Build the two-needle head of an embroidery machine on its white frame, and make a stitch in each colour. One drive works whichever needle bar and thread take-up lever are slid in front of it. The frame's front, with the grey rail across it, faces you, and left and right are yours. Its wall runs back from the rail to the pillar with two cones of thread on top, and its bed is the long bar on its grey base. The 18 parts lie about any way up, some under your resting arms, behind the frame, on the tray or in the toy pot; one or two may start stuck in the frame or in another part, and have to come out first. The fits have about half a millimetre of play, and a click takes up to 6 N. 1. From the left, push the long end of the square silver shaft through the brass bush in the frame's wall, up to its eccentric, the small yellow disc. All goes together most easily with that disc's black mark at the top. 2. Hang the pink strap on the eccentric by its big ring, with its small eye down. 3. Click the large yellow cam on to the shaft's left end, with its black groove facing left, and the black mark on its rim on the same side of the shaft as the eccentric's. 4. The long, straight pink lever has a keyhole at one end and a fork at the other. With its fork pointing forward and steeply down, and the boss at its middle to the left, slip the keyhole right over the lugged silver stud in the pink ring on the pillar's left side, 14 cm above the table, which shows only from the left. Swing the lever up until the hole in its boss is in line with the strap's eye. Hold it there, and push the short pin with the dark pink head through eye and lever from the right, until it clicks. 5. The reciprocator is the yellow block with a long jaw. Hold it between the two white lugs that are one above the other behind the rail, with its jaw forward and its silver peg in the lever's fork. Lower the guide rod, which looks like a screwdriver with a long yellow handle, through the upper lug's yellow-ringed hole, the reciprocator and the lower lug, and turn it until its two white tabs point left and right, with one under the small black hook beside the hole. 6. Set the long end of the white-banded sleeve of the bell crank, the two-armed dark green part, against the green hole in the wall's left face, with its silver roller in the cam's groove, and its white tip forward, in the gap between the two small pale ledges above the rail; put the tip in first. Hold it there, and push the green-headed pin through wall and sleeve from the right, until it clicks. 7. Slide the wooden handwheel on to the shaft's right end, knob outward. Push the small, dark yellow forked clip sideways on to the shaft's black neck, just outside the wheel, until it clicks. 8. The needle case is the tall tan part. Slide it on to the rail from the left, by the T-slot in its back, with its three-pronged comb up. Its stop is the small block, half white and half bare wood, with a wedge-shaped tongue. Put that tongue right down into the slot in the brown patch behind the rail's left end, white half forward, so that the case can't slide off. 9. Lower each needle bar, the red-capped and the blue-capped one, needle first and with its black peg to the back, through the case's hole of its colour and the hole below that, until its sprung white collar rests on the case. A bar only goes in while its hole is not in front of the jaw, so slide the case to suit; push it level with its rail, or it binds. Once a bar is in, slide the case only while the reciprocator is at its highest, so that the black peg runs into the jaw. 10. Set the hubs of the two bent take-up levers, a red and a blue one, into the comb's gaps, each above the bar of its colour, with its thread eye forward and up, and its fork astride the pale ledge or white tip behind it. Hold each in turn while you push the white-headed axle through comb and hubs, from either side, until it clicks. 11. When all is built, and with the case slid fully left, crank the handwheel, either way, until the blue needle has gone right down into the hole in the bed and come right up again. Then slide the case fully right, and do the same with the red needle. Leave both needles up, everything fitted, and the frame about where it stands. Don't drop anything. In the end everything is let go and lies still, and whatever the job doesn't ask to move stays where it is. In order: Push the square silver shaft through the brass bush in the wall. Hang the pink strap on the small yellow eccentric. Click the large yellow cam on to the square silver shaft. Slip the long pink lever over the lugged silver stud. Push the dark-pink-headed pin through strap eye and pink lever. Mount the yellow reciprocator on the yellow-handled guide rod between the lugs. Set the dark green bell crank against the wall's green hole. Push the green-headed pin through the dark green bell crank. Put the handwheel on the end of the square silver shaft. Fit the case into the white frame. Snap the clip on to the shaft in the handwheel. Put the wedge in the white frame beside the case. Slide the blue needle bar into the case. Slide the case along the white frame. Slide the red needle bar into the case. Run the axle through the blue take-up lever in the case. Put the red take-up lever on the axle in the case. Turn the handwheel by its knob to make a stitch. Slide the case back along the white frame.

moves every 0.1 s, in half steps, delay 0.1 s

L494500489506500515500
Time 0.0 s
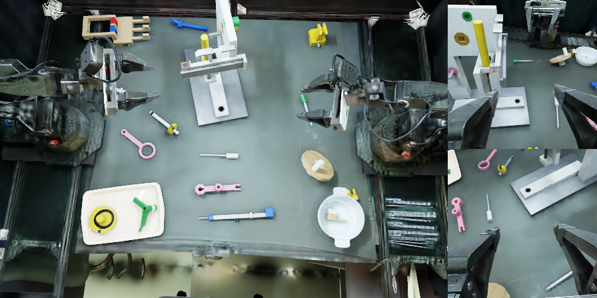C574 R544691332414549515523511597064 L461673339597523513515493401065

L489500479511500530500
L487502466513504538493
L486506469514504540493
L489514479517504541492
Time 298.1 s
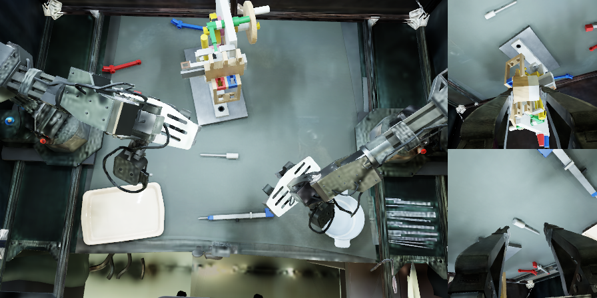C574 R528710286473594519428493431040 L476655309517594530408504540030

R505532488473538483500 L501502536488456495490
R503530489471538484500 L504500534488456495490
R501528486471538484500 L504500534488456495490
R498526483471538484500 L506502533488456495490
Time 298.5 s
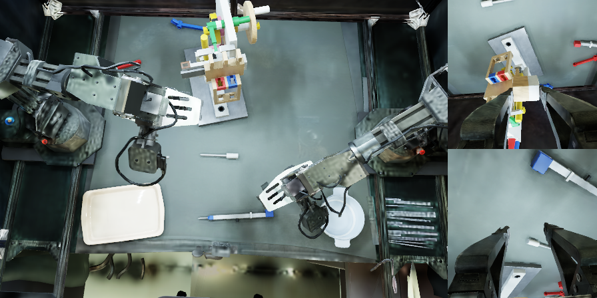C574 R530715284486599508415492447040 L475654315512595528401508514030

R496524480471538484500 L508504532490456494490
R493522479471540484500 L511504533490456494490
R491520478471540484500 L511506533491456496490
R488518477471540484500 L512506535491456496490
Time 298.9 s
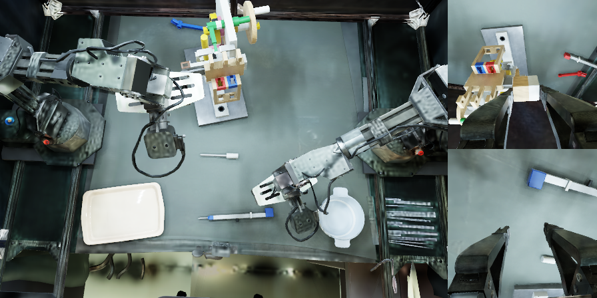C574 R531720280497600493405495469040 L475654321509597524402513483030

R485516476470540486500 L512508532491456496490
R484516474470540486500 L514512531489456497490
R481516474472540485500 L515512533489456497490
R484512483481528490500 L516512535492456498490
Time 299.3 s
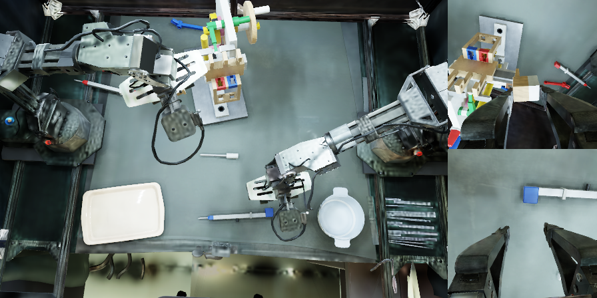C574 R531723276503597478401501489040 L475654326506598520411515457030

R486504491488516495500 L516514535492456498490
R489500497495510498500 L515514533492456498490
R487498498496508500500 L516516535492456498490
R488500499497506499500 L514514535492456498490
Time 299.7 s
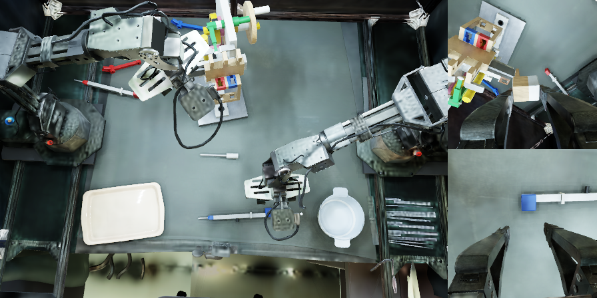C574 R530723275504597474400502493040 L476655331504598518423515437030

R490500498497506499500 L514516535492454498490
R491500500497506499500 L514516535491454496490
R496500500 L514518535492456498490
L515520537490456498490
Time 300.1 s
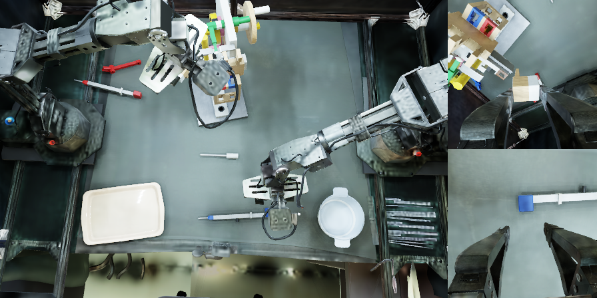C574 R529723275504596473400503496040 L477656337502599514447513416030

L512520536490456498490
L512522536492456498490
L511522537492454498490
L510526536491454500490
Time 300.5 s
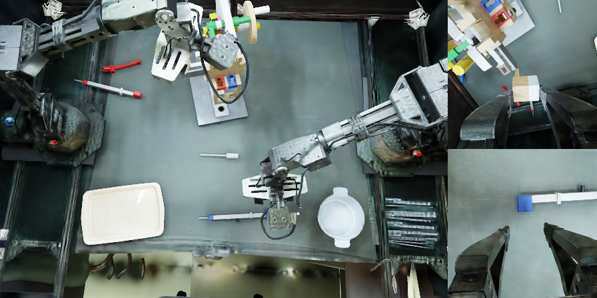C574 R529723275504596473400503496040 L478658342502600509471509405030

L506532537492454502490
L504534534493458504490
L502532529493464504490
L501530524493470504490
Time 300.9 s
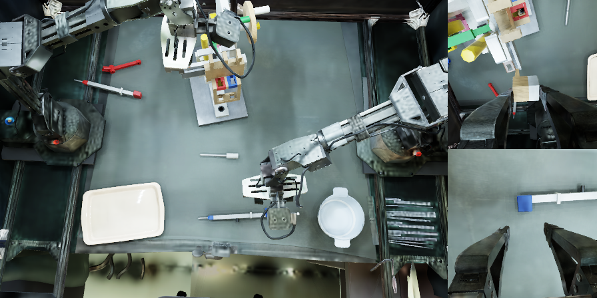C574 R529723275504596473400503496040 L477661347501600506496506400030

L501528520495474503490
L500524518495478503490
L499522516496478502490
L499522519496478502490
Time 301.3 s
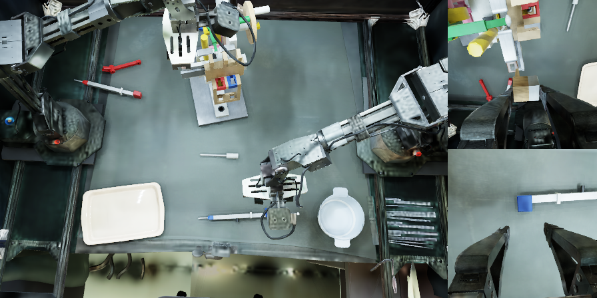C574 R529723275504596473400503496040 L477664349499600503510503401030

L499518514496482502490
L499512512496488502490
L500506509498494501490
L502506508
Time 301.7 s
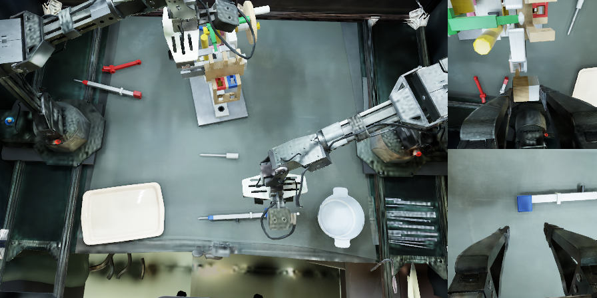C574 R529723275504596473400503496040 L477665350498600502516502401030

L502506508
L502506508
L501506506
L502506504
L501504502
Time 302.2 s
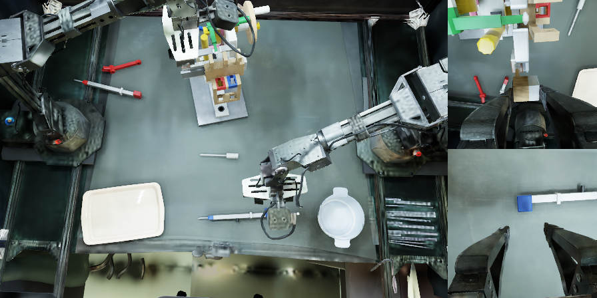C574 R529723275504596473400503496040 L476666351499600501517502402030

L503504501
L503504501
hold
hold
hold
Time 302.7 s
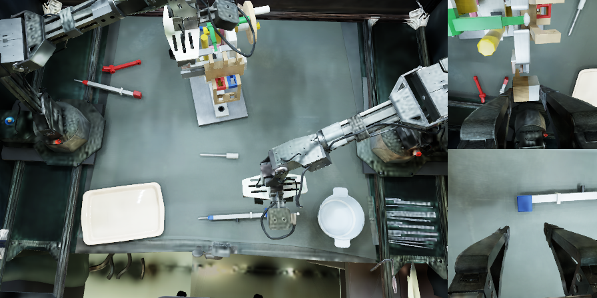C574 R529723275504596473400503496040 L477666351498600501518502402030

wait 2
L500502500
L500504500
L500506500498500501490
L500508500
L497508499497500504490
L497510499
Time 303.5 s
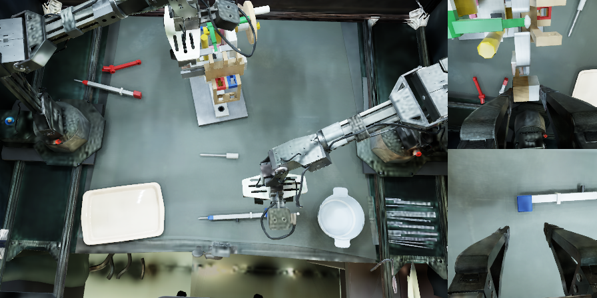C574 R529723275504596473400503496040 L477667351498600501518501402030

L497510499
L497510499
L499510498
L499510498
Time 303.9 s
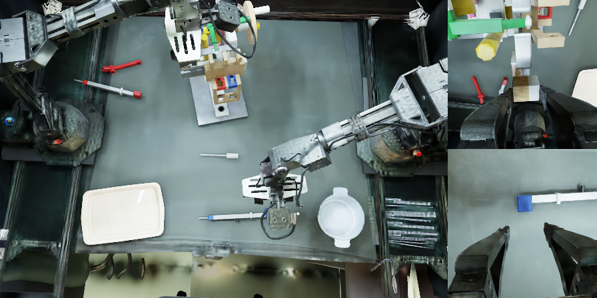C574 R529723275504596473400503496040 L477668351497600500518501402030

L497510499
L497512499
L497512499
L497512499
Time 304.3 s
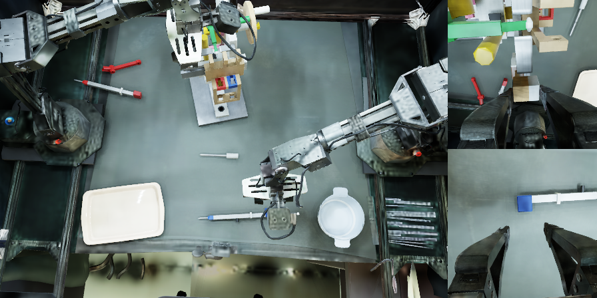C574 R529723275504596473400503496040 L477671351497600500518501402030

L497506499
hold
hold
L497498499
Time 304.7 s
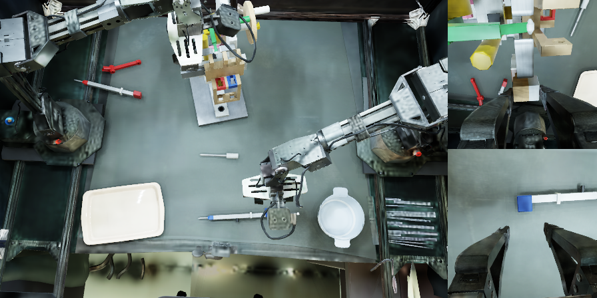C574 R529723275504596473400503496040 L477672351496600500518501402030

L497496499
L497496499
L497496499
hold
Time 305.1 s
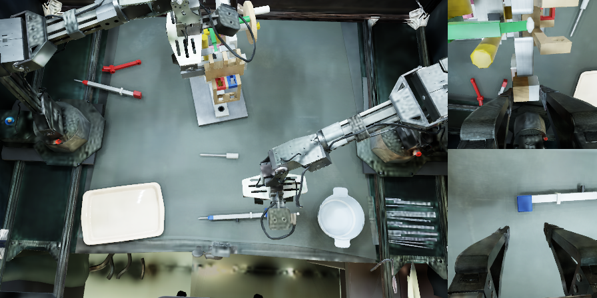C574 R529723275504596473400503496040 L477671351497600500518501402030

hold
hold
L500508500
L500518500
L502514499498498501490
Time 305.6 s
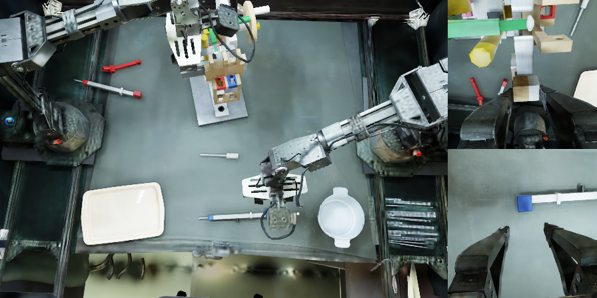C574 R529723275504596473400503496040 L476673351497600500518501402030

L503514501
L503516501
L502514499
L501512502
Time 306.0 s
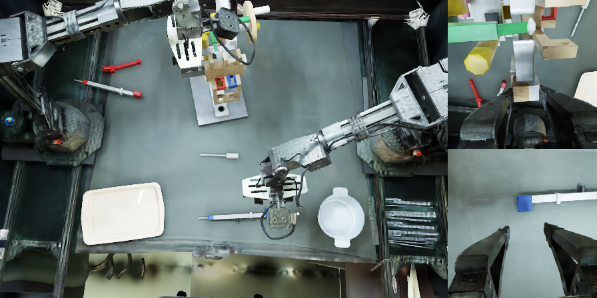C574 R529723275504596473400503496040 L477675351496600499518500402030

L501512502
L500512500
L500510500
L502506499
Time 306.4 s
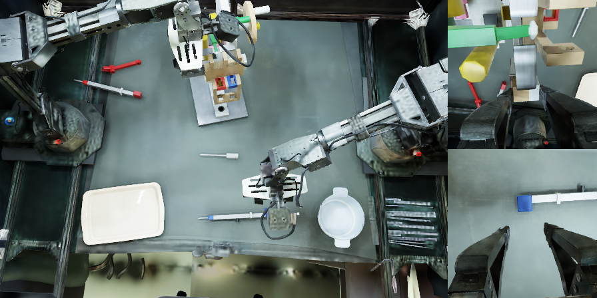C574 R529723275504596473400503496040 L477677351496600499518500402030

L500504500
L500504500
L500504500
L500504500
L500506500
L500504500
hold
L502504499
L501504502
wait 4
R499520494 L500502500
R502542490503500501500 L500500500
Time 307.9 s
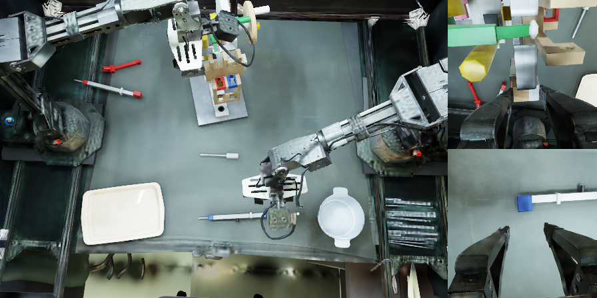C574 R528724275503596472400502496040 L477677351497600500519500402030

R502552487 L501500502500500500514
R508552485505498497500 L502500499500500500514
R510546485 L502486499500500500513
R510538488 L500470500
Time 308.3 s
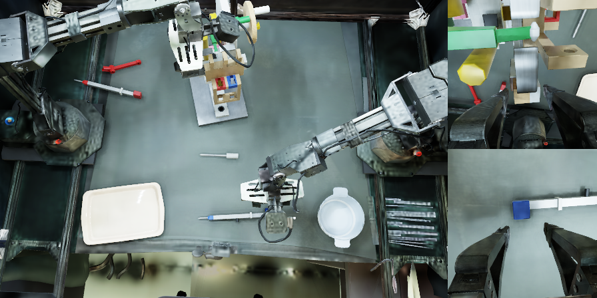C574 R528730273502596474400502497040 L477677351496600499519500402042

R509524491 L503470501
R508518494 L505470502
R510516493 L505470502
R511516494 L505468502
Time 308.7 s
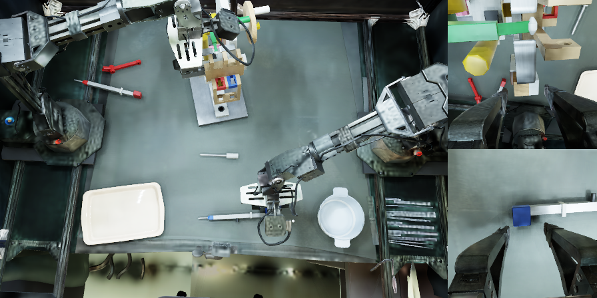C574 R528734272503597474400502497040 L476674351495600499519500402043

R509514495 L505470502
R511514494 L505470502
R510512493 L504472503
R511514494 L505472502
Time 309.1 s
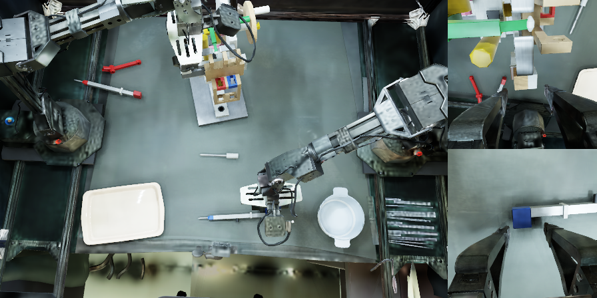C574 R528735272502597475400502497040 L477671351495600499519500402043

R509512495501498497460 L503478501
R509510495501498497460 L504484500
R509508495502498499475 L504486500
R509506495500498500480 L504486500
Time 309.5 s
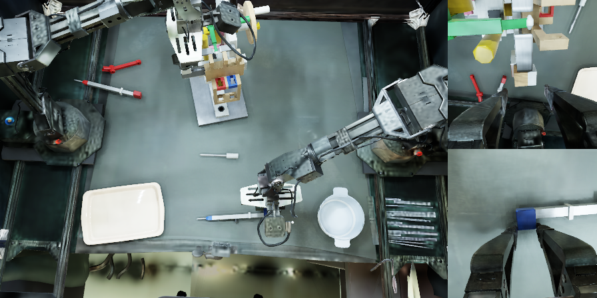C574 R528736272503597475400502497022 L477669351494600499519500402043

R510508497501498497480 L503488501
R510506497501498497480 L503488501
R510504497 L502490499
R509506495 L502492499
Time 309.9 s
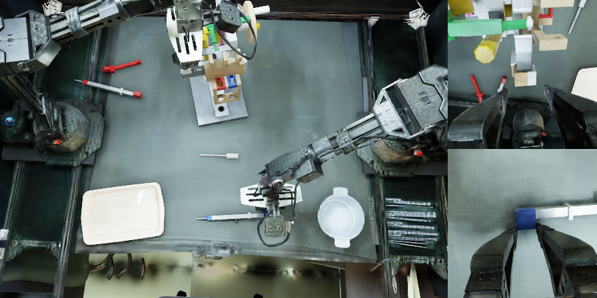C574 R528736272502597474400502498022 L477669351495600499519500402043

R507504496 L500494500
R508504498 L500496500
R508504498 L499496498
R505504497 L499496498
R505504497
R504504500
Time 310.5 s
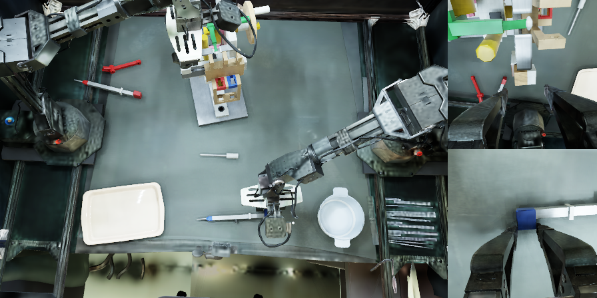C574 R528736271503597475400502497022 L477668351496600499519500402043

hold
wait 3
R500486500
R501472502
R501460502
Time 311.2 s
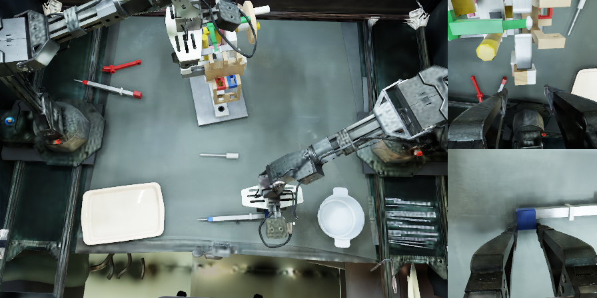C574 R530736271505597475400504496022 L477668351496600499519500402043

R492448502
R483452502497502506490
R473458501497502511490
R470464500497504511490
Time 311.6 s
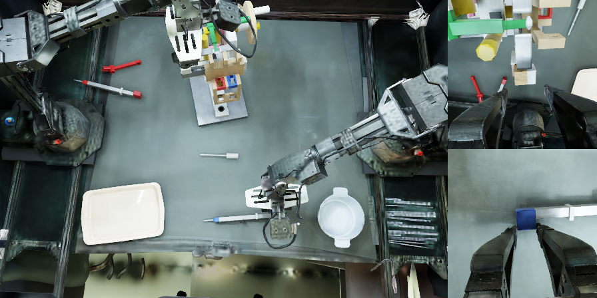C574 R533734271509597477400508495022 L477668351496600499519500402043

R470466500495504512490
R470466500495504512490
R473468501495504512490
R476474501496504509490
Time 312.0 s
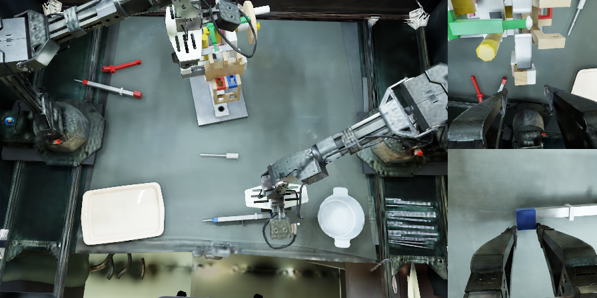C574 R531731271506597476400505495022 L477668351496600499519500402043

R486486503498502505490
R490492503
R495496503
hold
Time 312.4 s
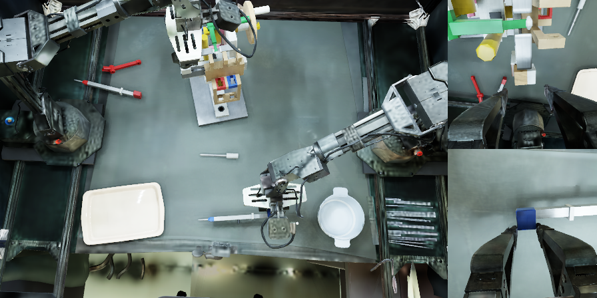C574 R529729271504597475400503496022 L477668351496600499519500402043

hold
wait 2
R486476496493514504490
R476452488484526508490
R466438486479534511490
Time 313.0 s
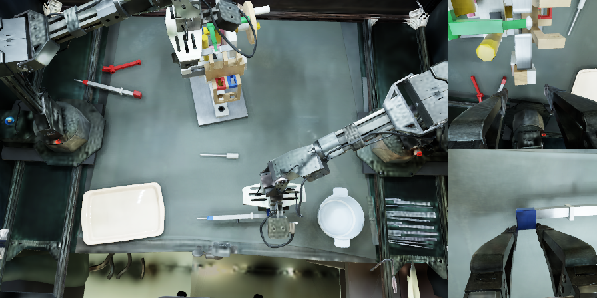C574 R528727270502596472400502500022 L477668351496600499519500402043

R462438484477536512490
R460438485477536512490
R463438486476536510490
R462436488474536511490
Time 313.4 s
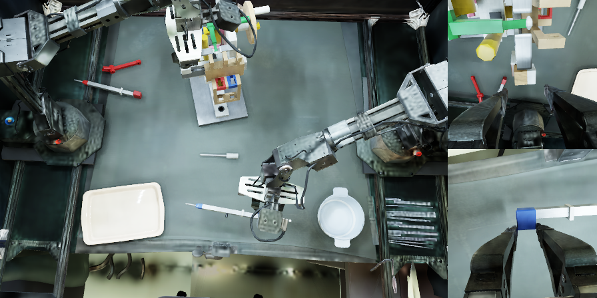C574 R522716268488591461402496522022 L477668351496600499519500402043

R462434493474536511490
R463434495473536510490
R465434498472536508490
R466434500472536508490
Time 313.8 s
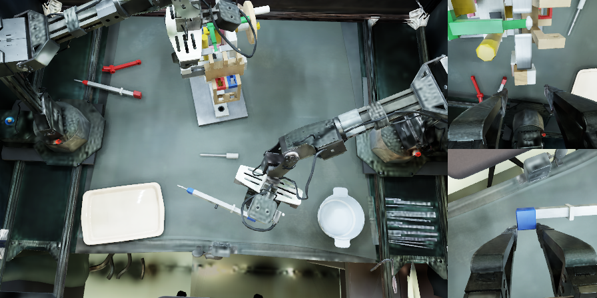C574 R516704267473583452410495543022 L477668351496600499519500402043

R466432504472536508490
R469432505471534509490
R468434508470534507490
R472432511470534507490
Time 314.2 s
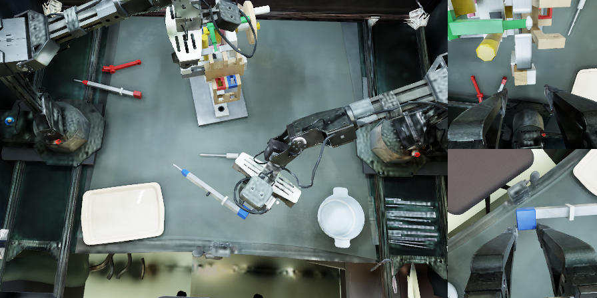C574 R509690268456571445422500563022 L477668351496600499519500402043

R473438514471534504490
R478438518470534502490
R479440520468532503490
R479438525468532503490
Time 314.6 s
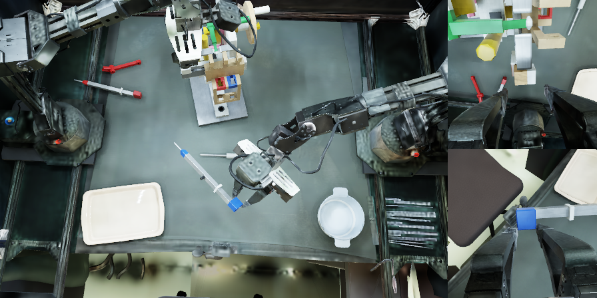C574 R505677270443559443436511576022 L477668351496600499519500402043

R480442526468532503490
R482444530467532502490
R485444531467530502490
R486446534466530500490
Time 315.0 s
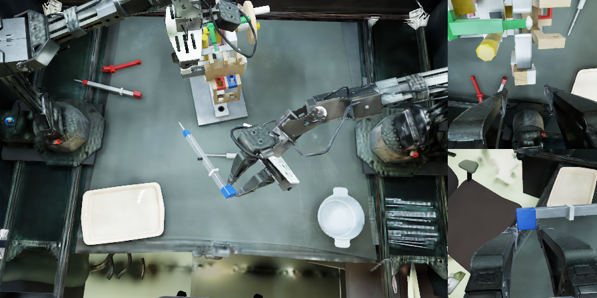C574 R502666274432547444448523582022 L477668351496600499519500402043

R487446536467530502490
R488448538467528502490
R488452542466528500490
R492454545464528501490
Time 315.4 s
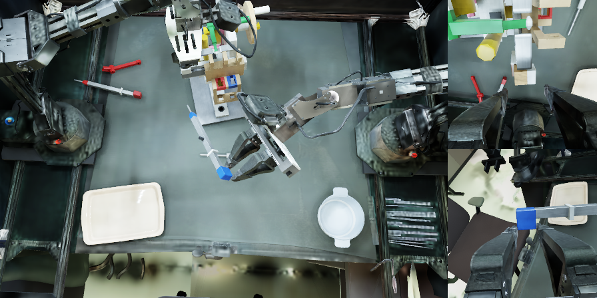C574 R500652281420532449464542583022 L477668351496600499519500402043

R493456547464526501490
R494458548463526499490
R495462550463526499490
R498464551464526501490
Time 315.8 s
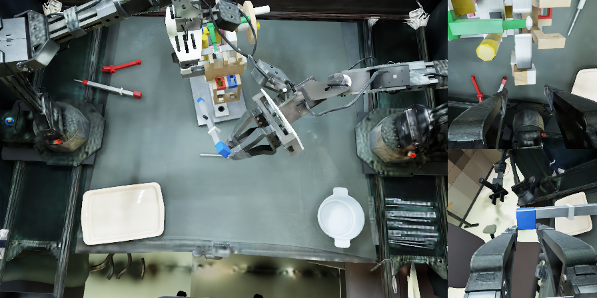C574 R500642288413521455474558577022 L477668351496600499519500402043

R498468551463524499490
R499472555463524499490 L491484505504500498500
R501474558463524499490 L482468509506500499500
R502478560463524499490 L469450510511500499500
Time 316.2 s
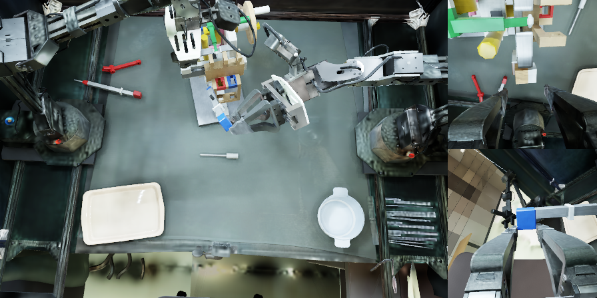C574 R501632298406508466484576563022 L475666352496600501519502402043

R503482562462522497490 L464440510514498497500
R503490557465520498490 L457432509518498495500
R501496554470518498490 L454430504522500495500
R498504544476514497490 L459436499520502496500
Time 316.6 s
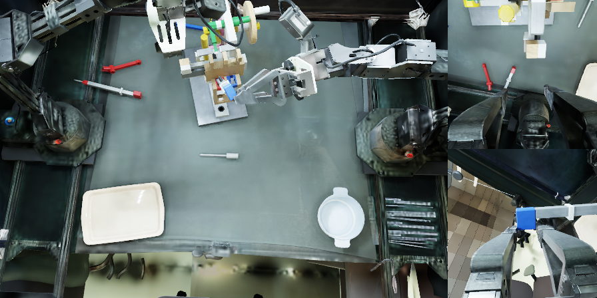C574 R503625308403500476489588547022 L468656354497599511521511403043

R499508550471514497490 L464446496528502494500
R501510558466518495490 L465456494536504492500
R502514572461520496490 L480478488541508492500
R504520575461520496490 L498498488541512492500
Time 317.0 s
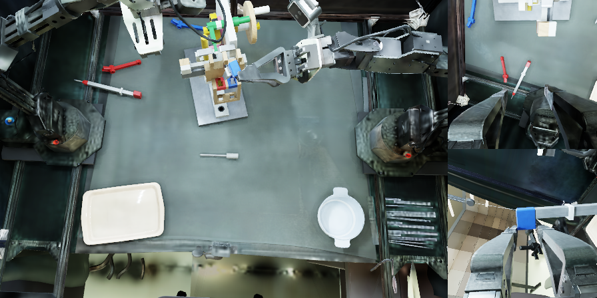C574 R505622318401495486492595529022 L461647352502595530520529406043

R501536579463518495490 L519516488539514493495
R497548581464518492490 L528524489536514492495
R493546560476512493490 L525522491527512495500
R491558552482510491490 L529526491526514493500
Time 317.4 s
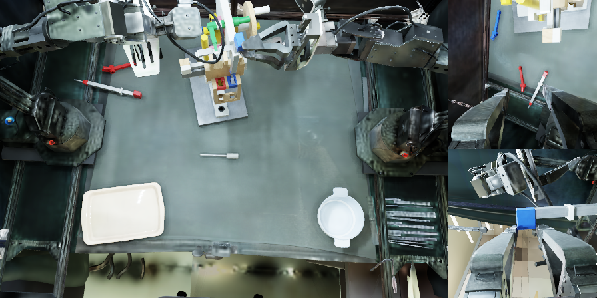C574 R507624330400494497494599511022 L464650350508588547514545412039

R487572552483508489490 L535532488529516491500
R486566541487506489490 L530526489523514492500
R484568538492504489490 L536530483523518492500
R481572533494500489490 L541536483527520490500
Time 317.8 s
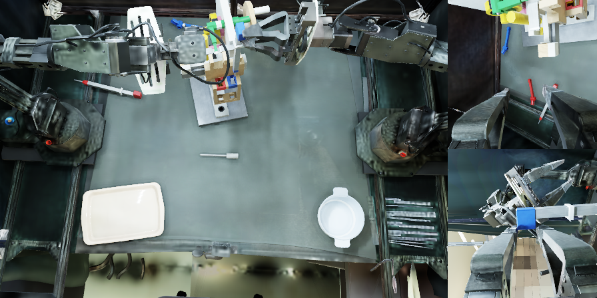C574 R507630338400496503496600501022 L469654348518579558509558419039

R482564525496500488490 L551546473530528489500
R485546515497500490490 L555548467532532488500
R487536505498498492490 L555552467530532489500
R487534500499498494490 L554556465527532488500
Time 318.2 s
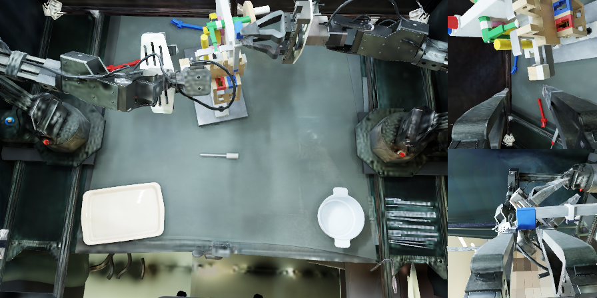C574 R506634341400497504497600500022 L477662343534567566501570429039

R487534500499498494490 L553564463526532489500
R488536502500498491490 L547564464523532492500
R491526500499498494490 L538554469518526495500
R494514501 L529546478514520497500
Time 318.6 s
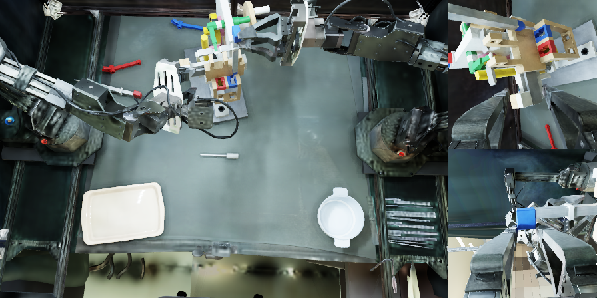C574 R505637341400500503500600500022 L484672338550556566494579438039

R498508501 L523540483511516499500
L519536485509514500500
L517532484506512499500
L514528488506510499500
